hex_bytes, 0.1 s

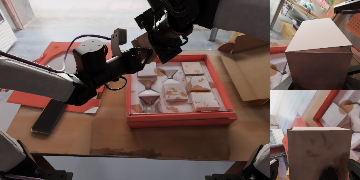R 44 290 476, -21 68 70, 52 69 -50, 89. L 21 335 474, 78 1 62, 51 -58 -63, 43. Camera 579, -2 73 69, 100 3 0

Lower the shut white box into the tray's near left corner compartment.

7F982D80C800800800002800800800800800800958
